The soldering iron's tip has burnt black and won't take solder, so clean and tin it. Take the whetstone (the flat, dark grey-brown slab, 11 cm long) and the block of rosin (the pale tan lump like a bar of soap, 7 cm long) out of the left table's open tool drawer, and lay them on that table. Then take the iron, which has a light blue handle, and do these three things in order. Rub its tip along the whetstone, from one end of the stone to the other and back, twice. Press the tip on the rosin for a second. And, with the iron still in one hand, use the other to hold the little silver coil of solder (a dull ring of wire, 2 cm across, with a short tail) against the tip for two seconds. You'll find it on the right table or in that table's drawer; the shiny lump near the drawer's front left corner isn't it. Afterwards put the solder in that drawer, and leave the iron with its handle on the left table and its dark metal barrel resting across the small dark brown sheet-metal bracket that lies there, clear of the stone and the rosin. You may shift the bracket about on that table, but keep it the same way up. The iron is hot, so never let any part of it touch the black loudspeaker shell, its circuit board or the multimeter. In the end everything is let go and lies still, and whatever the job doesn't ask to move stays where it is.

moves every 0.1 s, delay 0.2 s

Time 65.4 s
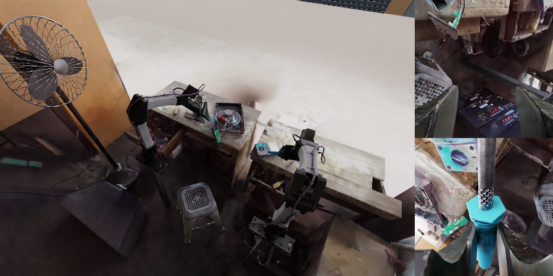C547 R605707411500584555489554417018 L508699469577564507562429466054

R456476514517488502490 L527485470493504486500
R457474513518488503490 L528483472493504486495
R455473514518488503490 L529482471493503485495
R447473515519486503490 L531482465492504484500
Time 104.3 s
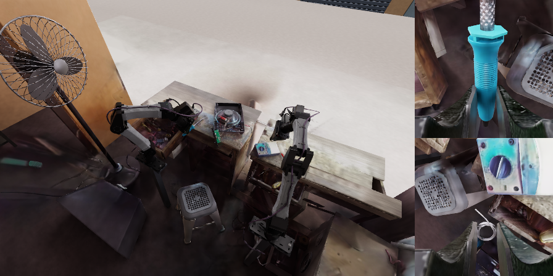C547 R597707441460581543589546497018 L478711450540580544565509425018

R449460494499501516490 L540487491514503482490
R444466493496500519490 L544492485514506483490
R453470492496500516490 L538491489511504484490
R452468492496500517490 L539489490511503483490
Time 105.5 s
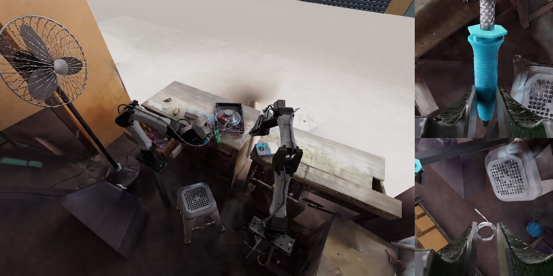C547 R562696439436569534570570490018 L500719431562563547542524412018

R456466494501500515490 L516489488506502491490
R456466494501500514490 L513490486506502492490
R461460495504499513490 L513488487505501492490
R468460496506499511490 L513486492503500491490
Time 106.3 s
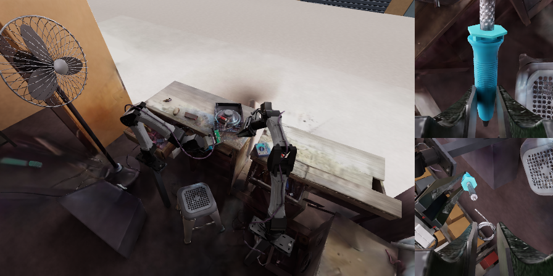C547 R548699438428563530561577484018 L501723425563563546534531411018

R481466496507499506490 L513480496502498490490
R483467495507499506490 L513480497502498490490
R483469494507499506490 L513480498501498490490
R483471493506499505490 L512480499501498489490
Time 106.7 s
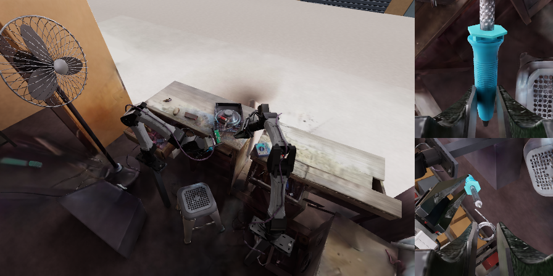C547 R545700438428562530560578484018 L501724424563563546533532411018

R484468495506499505490 L512480499501498489490
R486465496507499505490 L512480499501498489490
R488465496506499505490 L512480499501498490490
R489465495506499505490 L512480499501498489490
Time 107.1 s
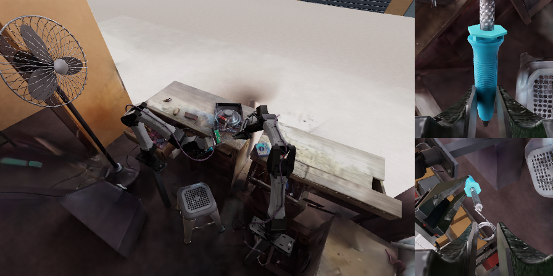C547 R543701438427562530560578485018 L501724424563563546533532411018

R489465494506499505490 L512480498500498490490
R489465494506499505490 L512481498500498490490
R489465494505499505490 L512481497500498490490
R489465494505499505490 L512481497500498490490
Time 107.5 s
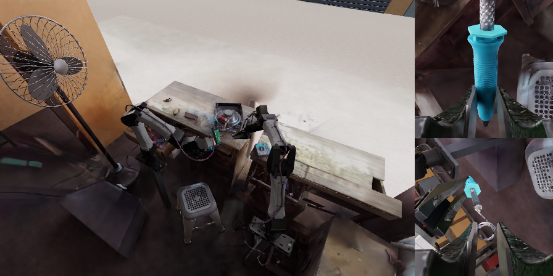C547 R543702438427561531560579485018 L501723425563562547534533412018

R489465494505499505490 L512482497500499490490
R489465494505499505490 L512482497500499490490
R489465494505499505490 L512482497499498490490
R489465494506499505490 L512482498499498490490
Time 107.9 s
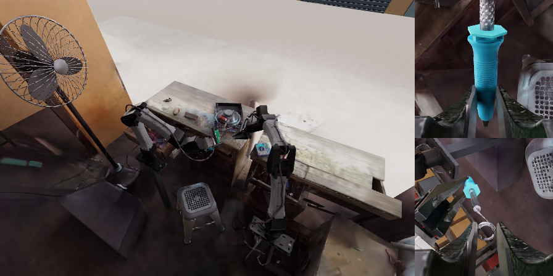C547 R543701438427561531560579485018 L501723425563562548534533412018

R490467494506499504490 L512482498499498490490
R492475496505499504490 L512482497499499490490
R495486498502499503490 L512482497499499490490
R496492499 L512482498499498490490
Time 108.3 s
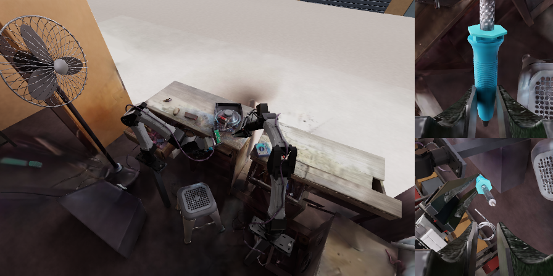C547 R542694437426558533558580489018 L501723425563562548534533412018

R496494499 L512482498499498490490
R496494499 L512482497499498490490
R496494499 L512482498499499490490
R496494499 L512482498499499490490
R496494499 L512482498499498490490
R497494499 L512482497499498490490
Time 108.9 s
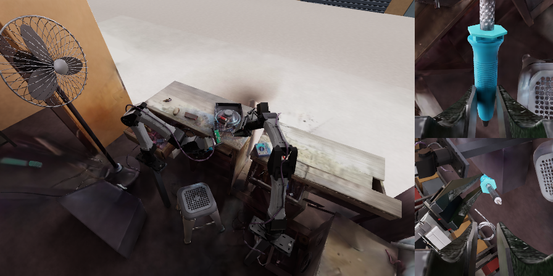C547 R541694437426558533558581489018 L501723425563562548534533412018

R497495500 L512482497499499490490
R498496500 L512482498499499490490
R499496501 L512482498499499490490
R499496501 L512482497499498490490
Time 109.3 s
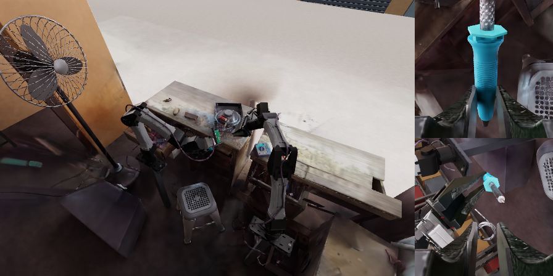C547 R541694437425557533557581488018 L501723425563562548534533412018

R500496501 L512482497499498490490
R500496501 L512482498499498490490
R500496501 L512482498500499490490
R500496501 L512482498500499490490
R500496501 L512482498499498490490
R500497501 L512482497499498490490
L512482498499498490490
R500502499 L512482498499499490490
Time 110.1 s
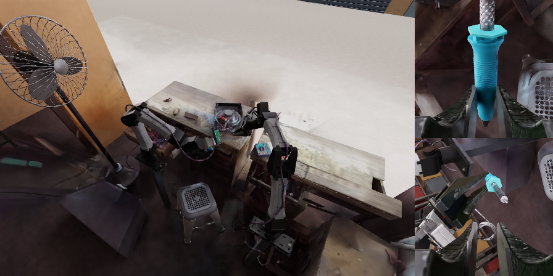C547 R541692437425556534557582490018 L501723425563562548534533412018

R500503499 L512482498500499490490
R500500500500500500490 L500500500500500500490
hold
hold
L502498499
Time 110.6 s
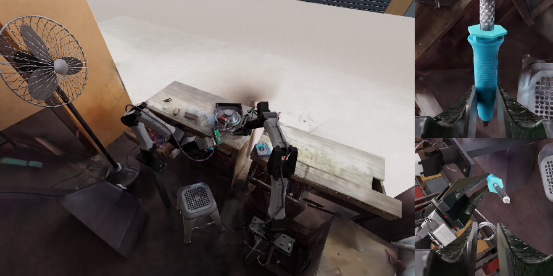C547 R541692437424556534557582490018 L501724425562562548534534412018

L503497498
L503497498
R500505500 L503497498
R500509500 L503497499
R500518500 L503497499
R499525500 L503497499
R499526500 L503497498
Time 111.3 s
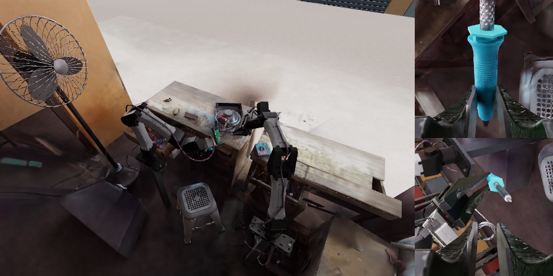C547 R541695437424556533556582489018 L500724425562562548533534412018

R500514501 L503497498
R497508501504500500490 L503497499
R495506501504500500490 L503497499
R494507499 L503497499
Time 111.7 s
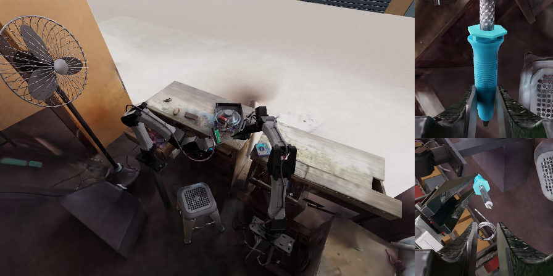C547 R540700437424557532556582488018 L500724425562562548533534412018

R494507499 L503497499
R496505499 L503497499
R496504499 L503497499
R495504499 L503497499
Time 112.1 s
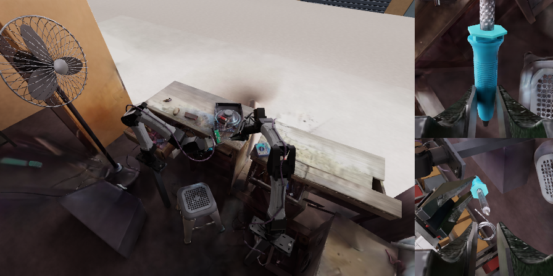C547 R538703437424556532556582489018 L500724425562562548533534412018

R495504498 L503497499
R497503499 L502497499
L502497499
R502500500502502498490 L502497499
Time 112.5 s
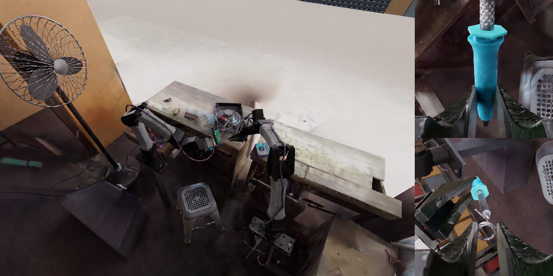C547 R536704437423556532556583490018 L500724425562562548533534412018

R502501500 L502497499
R503501499 L502497499
R503502499 L502497499
R503502499 L502497499
R503502499 L502497499
R502502500 L502498500
R503502500 L502498500
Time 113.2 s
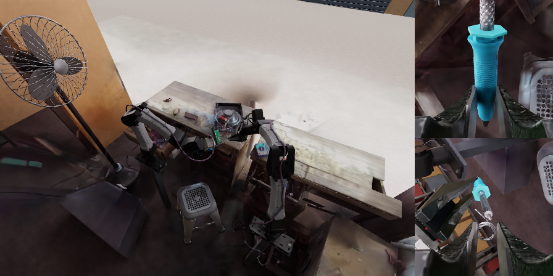C547 R536703437423555532555583490018 L501724425562562548534534412018

R503503500 L501498500
R503503500
R503502500
R501505497
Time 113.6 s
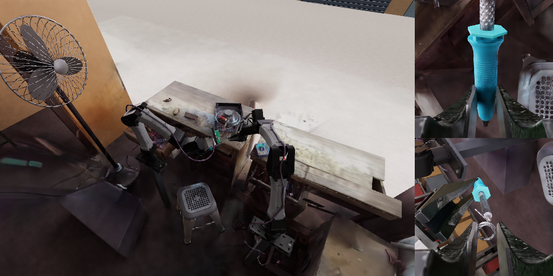C547 R536704437423555532555583490018 L501723425562562548534534412018

R499508495
R497509494
R495509496502501498490
R494507499503502498490
R495507500503502498490
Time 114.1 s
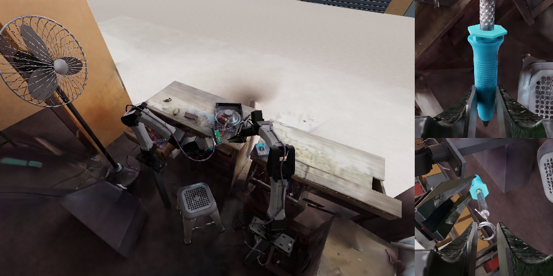C547 R535705435423555531555583489018 L501723425562562548534534412018

R496506501502503498490
R497506502502503497490
R498506502502503497490
R497507500502502497490
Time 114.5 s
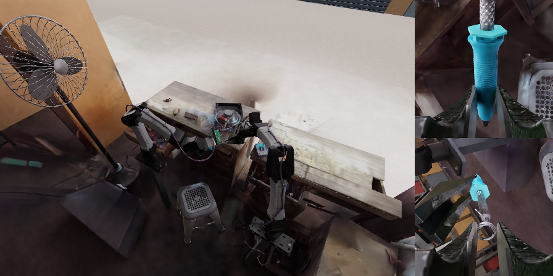C547 R532706434422555531555583490018 L501723425562562548534534412018

R497507499502502497490
R497507499501502497490
R498507499501501497490
R498507498
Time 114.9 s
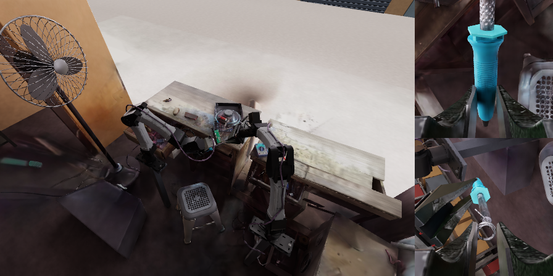C547 R532706435423555533555583490018 L501723425562562548534534412018

R498507498
R498507498
R498507498
R498507498
R498507498
R498507498
R499506498 L502499500
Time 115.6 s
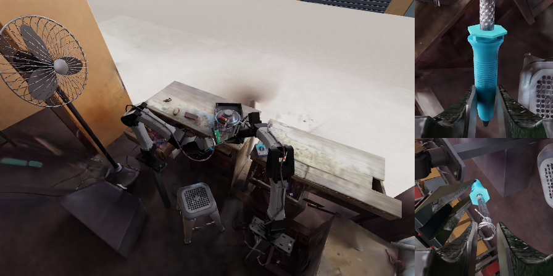C547 R532707435424555534556582491018 L501723425562562548534534412018

R499505498 L502498499
R499505498 L502498499
R499505498 L503498499
R499505498 L503498499
R499505498 L503498499
R499505498 L503498499
R500504498 L503498499
R500504498 L503498499
R500504498 L503498500
R500504498 L503498500
R499503498 L503498499
R499503498 L503498500
R500503498 L503498500
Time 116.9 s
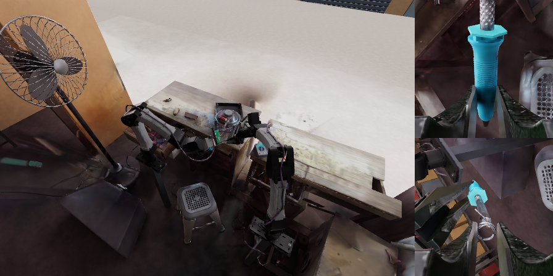C547 R532708435425556535557582491018 L500724425561563548533534412018

R499503498 L503498500
R500503498 L503498500
R499503498 L503498500
R499503498 L503498500
R500503499 L503498500
R499503498 L503498500
R498503498 L503498500
R498503498 L503498500
R498503498 L503498499
R498503498 L503498499
R498503498 L503498499
R498503498 L503498500
R498503498 L503498500
R498503498 L503498500
R498503498 L503498500
R497503498 L503498499
R498503498 L503498499
R497503498 L503498499
R497503498 L503498500
R497503498 L503498500
R497503498 L503498500
R497503498 L503498499
R497503498 L503498499
R497503498 L503498499
R497503498 L503498500
R497503498 L503498500
R497503498 L503498500
R497503498 L503498500
R497502498 L503498499
R497502498 L503498499
R497502498 L502498499
R497502498 L503498500
R497502498 L503498500
R497502498 L503498500
R497502498 L503498499
R497502498 L503498499
R502500499 L502498499
R507497500 L502498500
R520493500 L497499499
R533488501500498499490 L492499499
R544491497503493496490 L480499502499498499490
R552498492507490492490 L465501508500496502490
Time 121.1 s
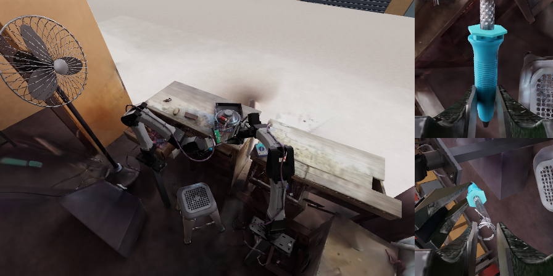C547 R534706434425557534558581492018 L502722424566560546534531411018

R550507488508488490490 L452507522499490507490
R547510488508487490490 L443517533499487514490
R543508489510487490490 L437524539498485520490
R534503495508491493490 L441533534500489524490
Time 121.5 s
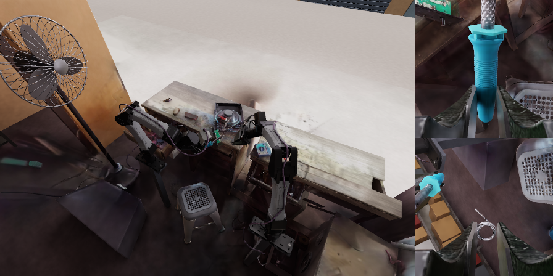C547 R544708430427562529565576501018 L501711425573550546544518412018

R527499501507495496490 L447539522502494526490
R530500500507495495490 L444540521500494527490
R536502498509493493490 L437537529498490527490
R534501500507495494490 L441535526498491526490
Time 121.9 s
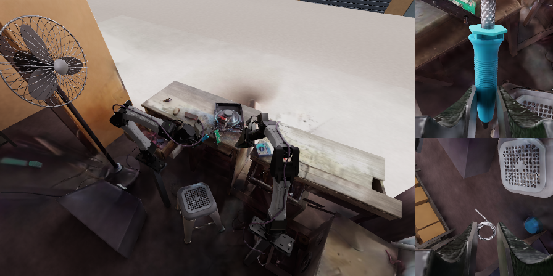C547 R547710427428564525568572512018 L496709432569550552553514416018

R537502498508494493490 L439534525496491526490
R532500499506496494490 L446540514496496527490
R536502497508495492490 L441537519494493527490
R540504494509494491490 L438534521492492526490
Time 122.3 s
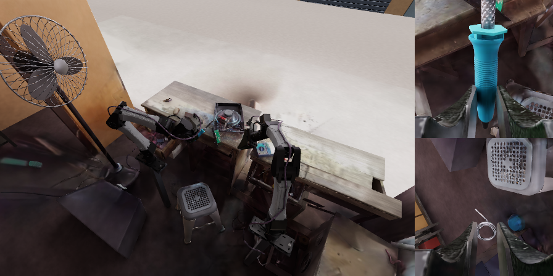C547 R552712425429566523570568522018 L489705442563551559563511423018

R544506491510492489490 L433533526490490526490
R538502492507494491490 L442535515490494526490
R538499490508493491490 L444535512488495525490
R539498489510492490490 L445535512487495525490
